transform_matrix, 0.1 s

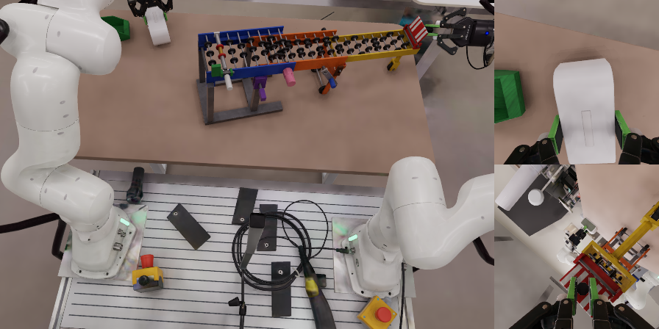R 587 -536 173, 20 96 -19, -74 1 -68, 15. L 681 337 60, 0 0 -100, 34 -94 0, 61. Camera -258 -27 1010, 40 1 -92, 6 -100 1
right matrix: 0.646 -0.738 0.196 0.587 -0.275 0.015 0.961 -0.536 -0.712 -0.675 -0.193 0.173; gripper: 0.015
left matrix: 0.942 0.335 0.002 0.681 0.335 -0.942 0.004 0.337 0.003 -0.003 -1.000 0.060; gripper: 0.061

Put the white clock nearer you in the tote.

right matrix: 0.647 -0.737 0.195 0.594 -0.269 0.019 0.963 -0.558 -0.714 -0.675 -0.186 0.172; gripper: 0.000
left gripper: 0.021
